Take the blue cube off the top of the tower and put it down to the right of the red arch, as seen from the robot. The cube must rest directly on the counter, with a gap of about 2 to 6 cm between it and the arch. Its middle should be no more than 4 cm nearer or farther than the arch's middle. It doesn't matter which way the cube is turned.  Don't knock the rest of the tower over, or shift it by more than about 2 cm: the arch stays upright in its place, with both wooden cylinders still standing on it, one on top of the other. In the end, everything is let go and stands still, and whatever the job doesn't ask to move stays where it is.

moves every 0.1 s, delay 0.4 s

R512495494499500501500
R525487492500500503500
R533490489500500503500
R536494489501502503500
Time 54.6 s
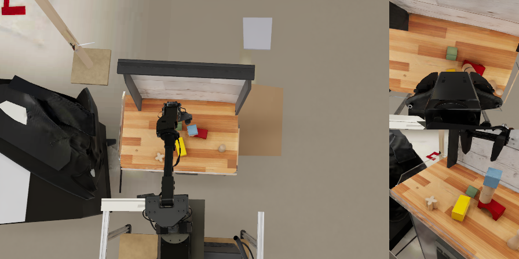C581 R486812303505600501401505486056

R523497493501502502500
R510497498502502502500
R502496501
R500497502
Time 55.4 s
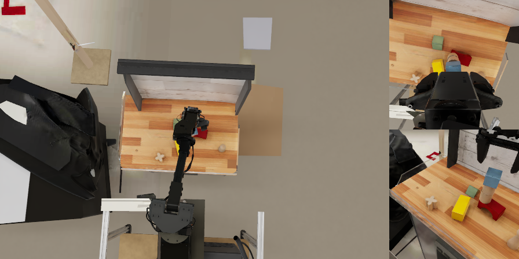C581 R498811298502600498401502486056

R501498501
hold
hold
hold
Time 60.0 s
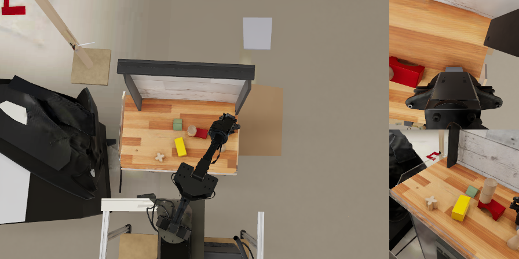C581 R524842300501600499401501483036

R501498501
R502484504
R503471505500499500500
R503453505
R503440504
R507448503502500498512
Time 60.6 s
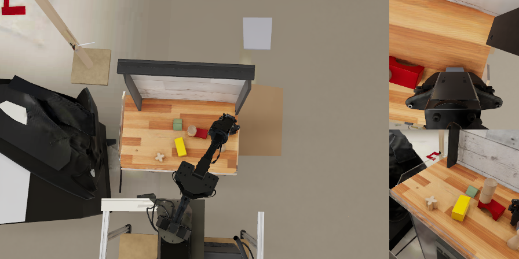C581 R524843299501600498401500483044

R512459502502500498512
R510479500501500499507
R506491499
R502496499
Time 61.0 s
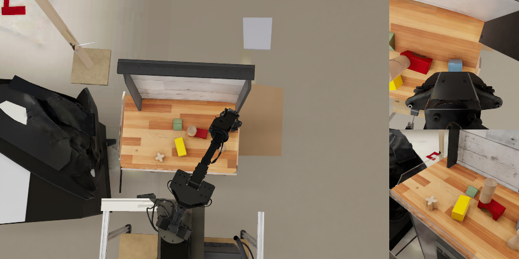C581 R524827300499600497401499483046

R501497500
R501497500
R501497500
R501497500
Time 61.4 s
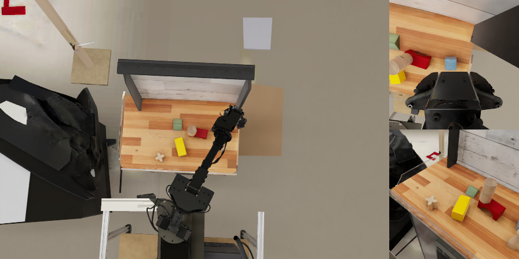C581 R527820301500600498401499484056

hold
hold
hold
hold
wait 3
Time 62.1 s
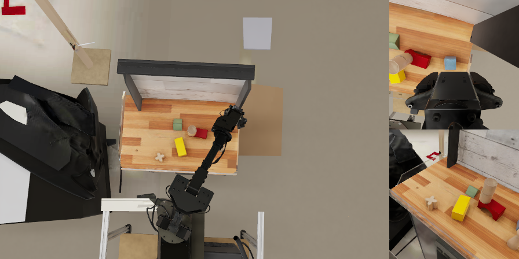C581 R527819301500600498401500483056

hold
hold
hold
hold
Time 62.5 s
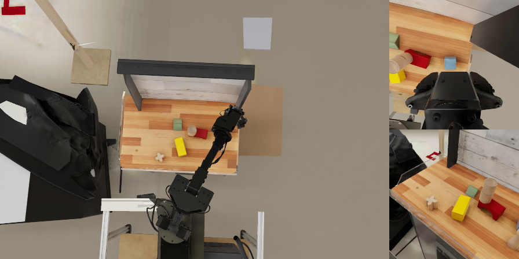C581 R527819301500600498401500483056

hold
hold
hold
hold
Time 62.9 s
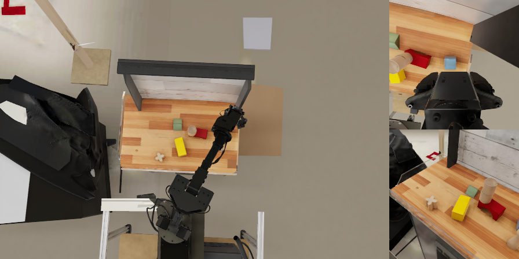C581 R527819301500600498401500483056

done
